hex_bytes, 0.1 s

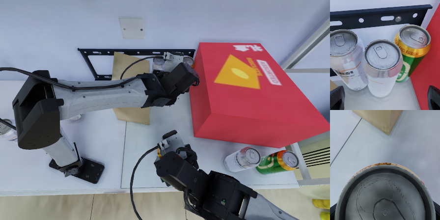R 42 528 110, -30 76 58, 88 -2 48, 66. L 61 506 404, 16 53 83, 99 -7 -15, 85. Camera 693, 5 89 45, 100 -6 0

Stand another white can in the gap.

7FC800802800800800BDA800800800800800800226
